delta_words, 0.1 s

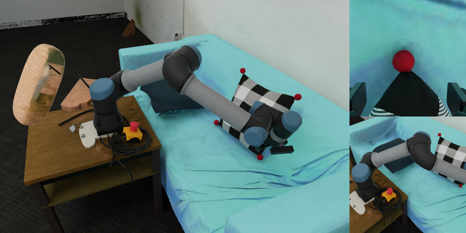R 441 832 906, -4 91 42, -100 0 -10, 72. Camera 932, 0 58 82, 100 0 0

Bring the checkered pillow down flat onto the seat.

R down 15 away 6 tipaway 0 close 1
